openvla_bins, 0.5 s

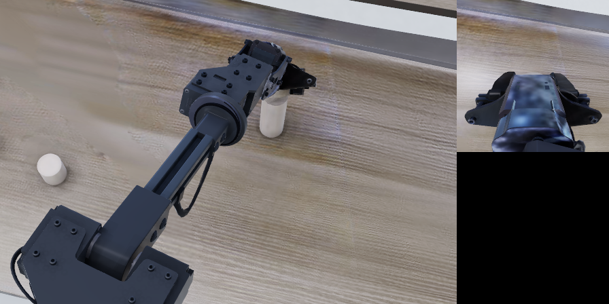R 52 -79 830, 22 -7 97, 97 7 -21, 41. Camera 836, 0 -38 -93

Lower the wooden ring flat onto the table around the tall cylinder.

130 130 123 163 141 139 173
